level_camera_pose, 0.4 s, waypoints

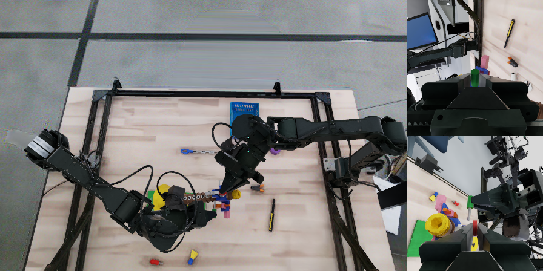R 56 766 187, -60 44 -67, -57 -82 -3, 5. L 21 793 127, 88 43 19, -44 90 1, 11. Camera 1045, 0 91 42, 100 0 0
R514691297440544433443418497005 L505698282588543519456590501011

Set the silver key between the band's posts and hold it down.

R515692297440543433443418499000 L505698282588543519456590501000
